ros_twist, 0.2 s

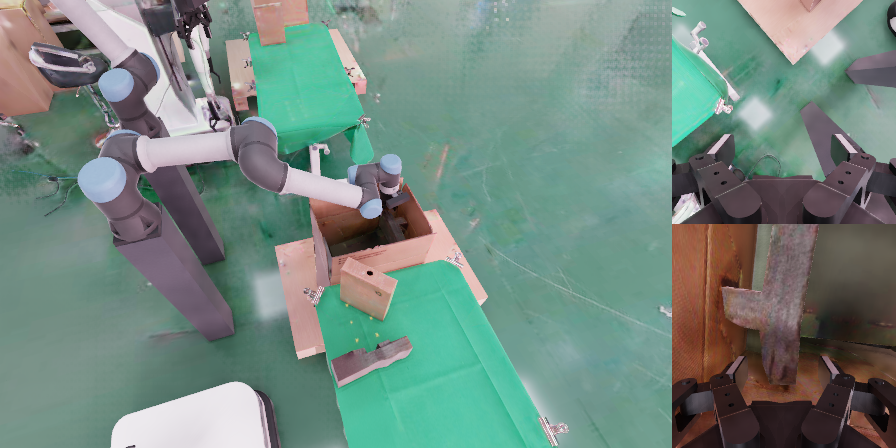R 904 -281 73, 8 0 -100, -99 -15 -8, 63. L 332 241 624, 3 -1 -100, -69 -73 -1, 85. Camera 430 -1066 1187, 18 57 -80, 96 -30 0

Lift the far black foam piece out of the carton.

right_twist: {linear: {x: -0.002, y: -0.003, z: -0.206}, angular: {x: 0.00, y: 0.00, z: 0.00}}
right_gripper: {position: 0.063}
left_twist: {linear: {x: 0.000, y: 0.000, z: 0.000}, angular: {x: 0.00, y: 0.00, z: 0.00}}
left_gripper: {position: 0.085}
